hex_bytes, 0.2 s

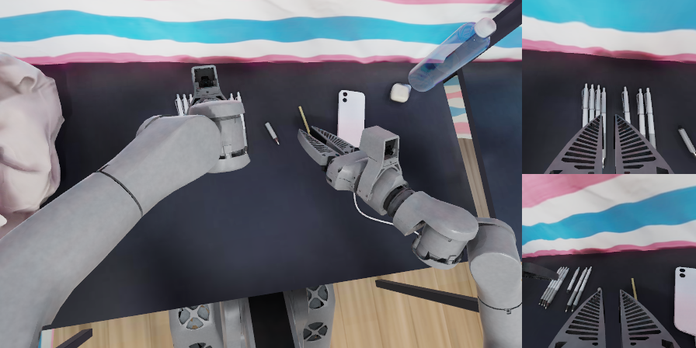R 205 690 235, -44 61 66, 90 29 33, 26. L -19 724 272, -8 91 40, 98 1 18, 17. Base. Camera 779, 14 97 20, 99 -14 0

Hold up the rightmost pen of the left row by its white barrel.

80A8017FA805803806C478047FB80A7FA801809D94800800800
